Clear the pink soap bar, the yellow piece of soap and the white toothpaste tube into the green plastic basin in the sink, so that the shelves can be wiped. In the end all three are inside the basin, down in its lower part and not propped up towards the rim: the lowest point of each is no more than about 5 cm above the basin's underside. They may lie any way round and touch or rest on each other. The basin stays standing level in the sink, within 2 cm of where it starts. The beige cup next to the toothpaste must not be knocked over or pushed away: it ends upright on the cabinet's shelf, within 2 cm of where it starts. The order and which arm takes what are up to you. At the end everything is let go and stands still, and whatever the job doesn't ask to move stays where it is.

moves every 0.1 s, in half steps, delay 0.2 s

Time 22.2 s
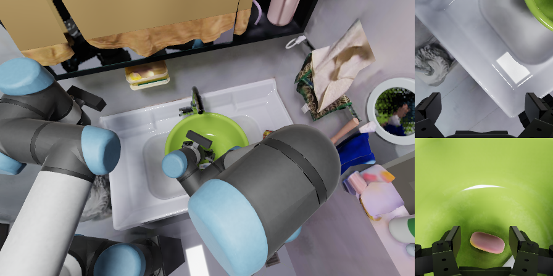C564 R497708338528580553588500453044 L420648315498600500589502455085

R456406478506458497500
R453404483507458499500
R450398486509458498500
R445392498513460499500
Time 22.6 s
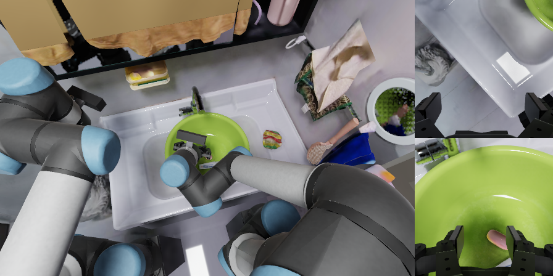C564 R490693335515578561597500475044 L420648315498600500589502455085

R444388507516462499500
R444388521520466501500
R443388527520468501500
R443390535523472501500
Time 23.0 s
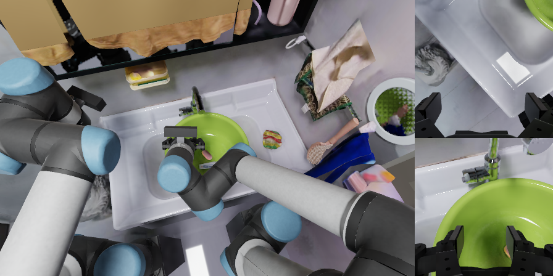C564 R481674335500573569600501499044 L420648315498600500589502455085

R445388538523474501500
R448390544525478504500
R449390548524478506500
R453394555525480507500
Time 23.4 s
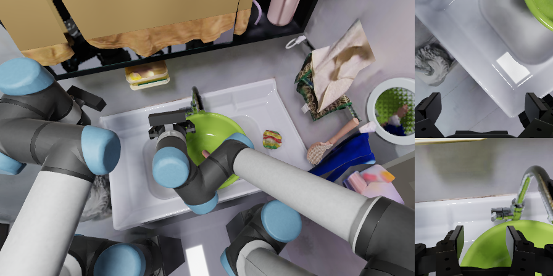C564 R470652342486561578598500518044 L420648315498600500589502455085

R456394558525480507500
R463410549522484507500
R469424541518486505500
R483458523510492502500
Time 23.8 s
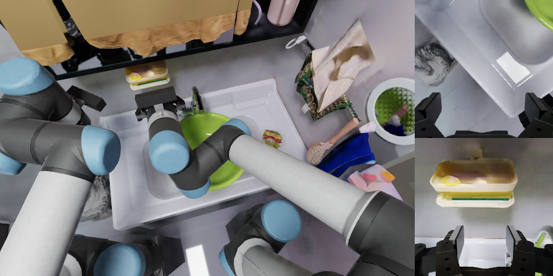C564 R462634352473548584595501530044 L420648315498600500589502455085

R492482512
hold
hold
R483502526503500497500
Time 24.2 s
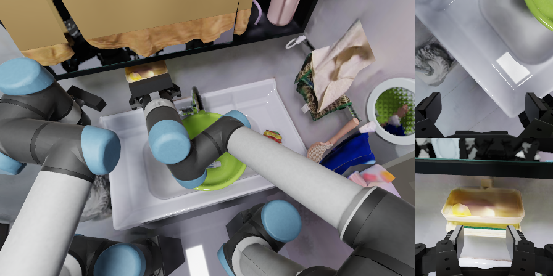C564 R460629355470544585594500533044 L420648315498600500589502455085

R449514584507498493500
R420534636510494491500
R426540628509494492500
R461526570504496496500
R488508519
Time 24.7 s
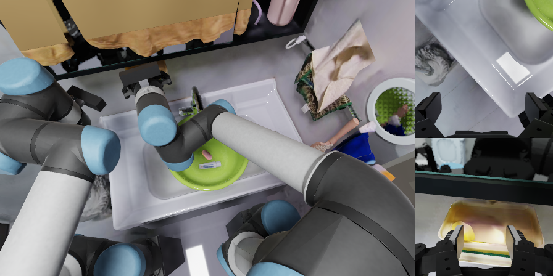C564 R450633373470541586593494535044 L420648315498600500589502455085

hold
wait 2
R500506503485500495500
R501514507471500488500
R501512507474500491500
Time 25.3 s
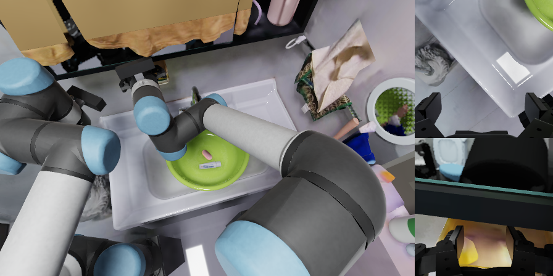C564 R448635376470543585593494536044 L420648315498600500589502455085

R500508503490500498500
R500506500
R500508500
R500510500
